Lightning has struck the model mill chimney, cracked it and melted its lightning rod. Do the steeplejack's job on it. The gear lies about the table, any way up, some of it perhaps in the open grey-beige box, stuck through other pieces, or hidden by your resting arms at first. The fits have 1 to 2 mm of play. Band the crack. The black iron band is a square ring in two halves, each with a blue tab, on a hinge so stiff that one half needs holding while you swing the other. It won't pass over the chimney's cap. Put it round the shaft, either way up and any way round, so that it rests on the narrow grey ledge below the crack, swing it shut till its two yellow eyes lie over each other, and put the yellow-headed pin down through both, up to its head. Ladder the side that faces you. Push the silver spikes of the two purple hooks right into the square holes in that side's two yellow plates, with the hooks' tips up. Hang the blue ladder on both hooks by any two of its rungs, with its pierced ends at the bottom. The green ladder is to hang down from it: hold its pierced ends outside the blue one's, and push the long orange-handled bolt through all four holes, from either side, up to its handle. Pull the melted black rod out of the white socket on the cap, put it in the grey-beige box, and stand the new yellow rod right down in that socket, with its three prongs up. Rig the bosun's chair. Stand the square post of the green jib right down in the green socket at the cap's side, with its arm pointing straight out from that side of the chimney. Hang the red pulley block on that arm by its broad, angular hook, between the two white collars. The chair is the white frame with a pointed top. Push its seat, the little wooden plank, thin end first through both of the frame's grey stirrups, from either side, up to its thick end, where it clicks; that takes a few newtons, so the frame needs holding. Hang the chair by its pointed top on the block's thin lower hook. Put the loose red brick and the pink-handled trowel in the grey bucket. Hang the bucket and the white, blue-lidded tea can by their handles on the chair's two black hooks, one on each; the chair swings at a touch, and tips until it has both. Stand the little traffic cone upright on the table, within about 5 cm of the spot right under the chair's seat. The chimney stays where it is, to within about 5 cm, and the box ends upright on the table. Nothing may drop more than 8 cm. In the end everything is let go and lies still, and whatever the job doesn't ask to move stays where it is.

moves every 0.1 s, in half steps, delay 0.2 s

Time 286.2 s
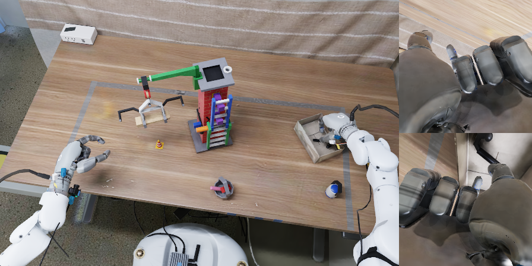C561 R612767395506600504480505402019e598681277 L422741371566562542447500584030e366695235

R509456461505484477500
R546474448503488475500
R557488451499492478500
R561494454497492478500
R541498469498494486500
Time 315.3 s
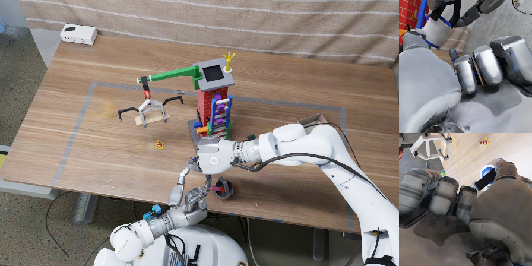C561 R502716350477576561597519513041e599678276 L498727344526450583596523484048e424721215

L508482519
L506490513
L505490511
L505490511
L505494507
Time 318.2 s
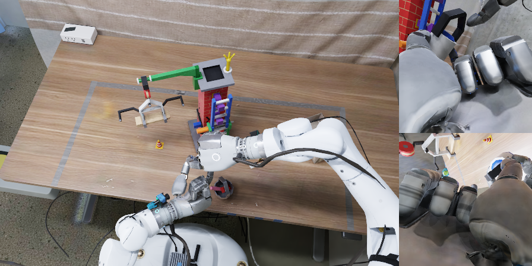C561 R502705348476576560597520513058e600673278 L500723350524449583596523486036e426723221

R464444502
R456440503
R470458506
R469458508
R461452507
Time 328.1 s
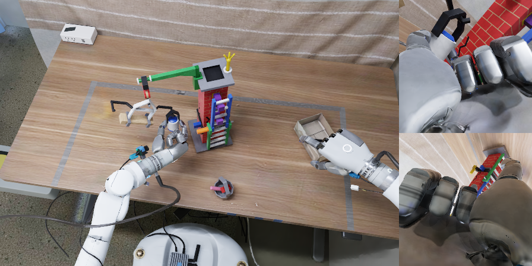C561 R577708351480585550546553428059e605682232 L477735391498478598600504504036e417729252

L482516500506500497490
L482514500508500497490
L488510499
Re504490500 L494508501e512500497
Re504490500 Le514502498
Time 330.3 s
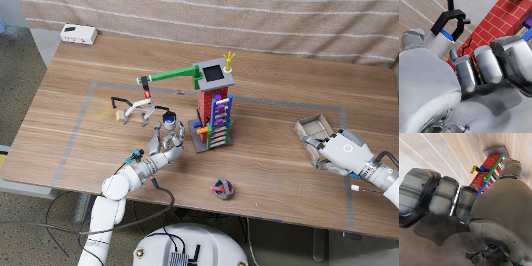C561 R578708351480585550545553428059e605680231 L473738390498472596600501503053e420730249

L503502459503496508500
L502498453508492515500
L511502456511488521500e516490446
L513502470515486526500e517492460
L517498478517488528496
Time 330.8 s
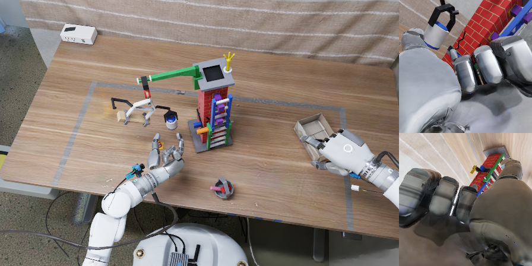C561 R578708351480585550545553428059e605680231 L473738379496468595599510507053e420728237

L519500478520490530500
L523500475520494530500
L525502475520496530500
L525504475520498532500
L525504475520502532500
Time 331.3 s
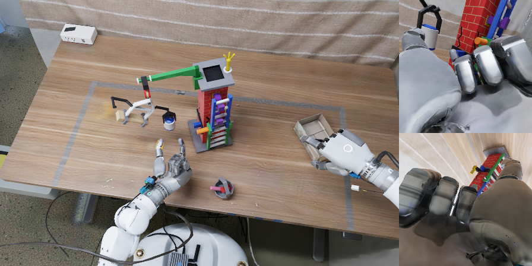C561 R578708351480585550545553428059e605680231 L476738374499450587591535521052e422727230

L525504475522504532500
L523504475522504532500
L525506475522506530495
L525504475522508530495
L525504477522510532500
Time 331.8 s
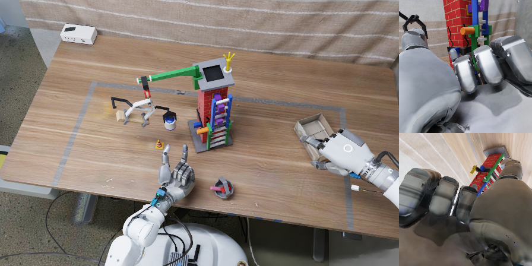C561 R578708351480585550545553428059e605680231 L482738367519435573577557530049e417726229

L524500479522510532500
L524500481524510529500
L524500481524510529500
L524502481524512529500
L522500481523512527500e465498524
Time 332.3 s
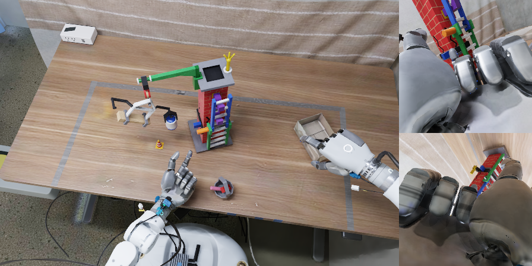C561 R578708351480585550545553428059e605680231 L488739362545431556561570538047e411726232

L522500481523512527495
L526498481526514529495
L524500483526514529500
L520500483525514527500
L522500483525514527500
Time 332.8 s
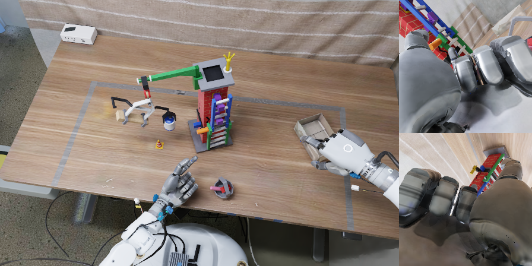C561 R578708351480585550545553428059e605680231 L493739357566435537547575546041e404725236

L522500485525514527500
L520498485527514525500
L520498485527514525500
L520502485527514525500
L521500487529516525500
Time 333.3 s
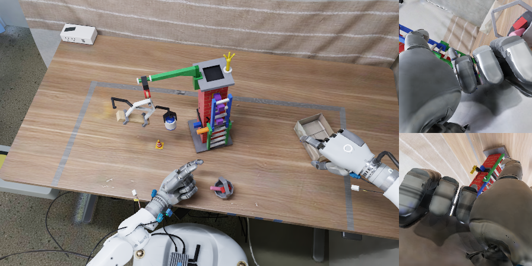C561 R578708351480585550545553428059e605680231 L499740353586450512534572560041e399724243

L521500487529516525496
L519500490529516523500
L519500488529516523500
L519500490529516523500
L519500490529518521500
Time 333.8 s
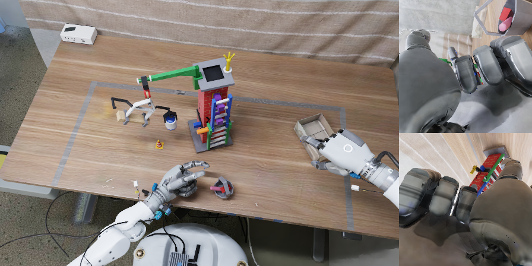C561 R578708351480585550545553428059e605680231 L504741349595471489528562573037e395723251

L519500492529518521500
L517502492531516520500
L517500492531516520500
L517502492531518520500e487488546
L515500494530520518500e490486548
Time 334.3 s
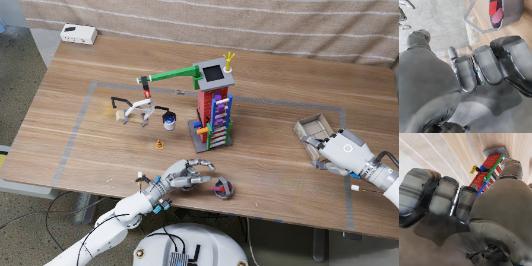C561 R578708351480585550545553428059e605680231 L508742347595495471528547584037e392721260

L515502494530520518495
L515502494530518518495
L514502496530518518500
L512502497532520518500
L512502499532520518500
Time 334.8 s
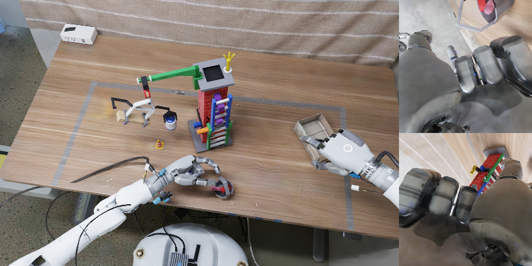C561 R578708351480585550545553428059e605680231 L512744345588521458536528589032e391718270

L512504501530520518500
L510504501530522517500
L510502501530522517500
L508504503530522518500
L510502501530522518500
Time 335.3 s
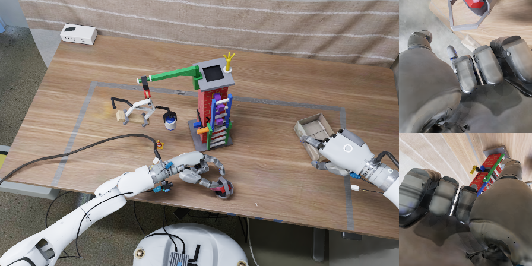C561 R578708351480585550545553428059e605680231 L514746344576545453547512587032e392716279

L509502505528522517500
L508502503528522517500
L507504505530522518500
L507504505528524517500
L505502507528524517500
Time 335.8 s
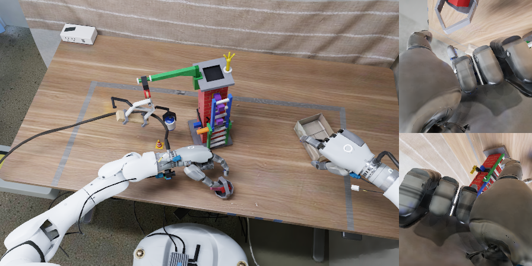C561 R578708351480585550545553428059e605680231 L516748345555571456564498577032e395711291

L505504509528524519500
L503504510528524519500
L503504510526524519500
L501506512527522521500
L501506512527524521500
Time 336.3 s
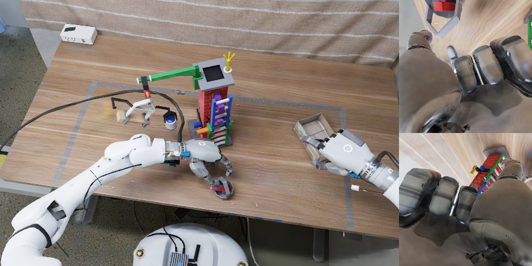C561 R578708351480585550545553428059e605680231 L517750347533588467579493561032e399706302

L501504510524522519500
L499504512522520519500
L499502508516516514500
L499502508516516512500
L497508508520516516500
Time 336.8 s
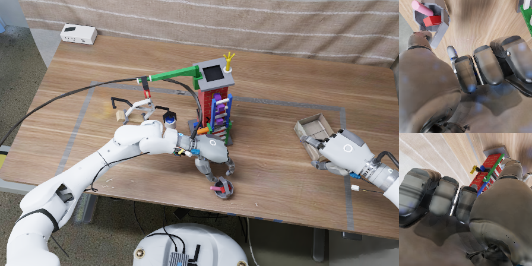C561 R578708351480585550545553428059e605680231 L517752350515597480589496546032e404701310

L499506506516514516500
L500500502509510509500
L500500502504506503500
hold
hold
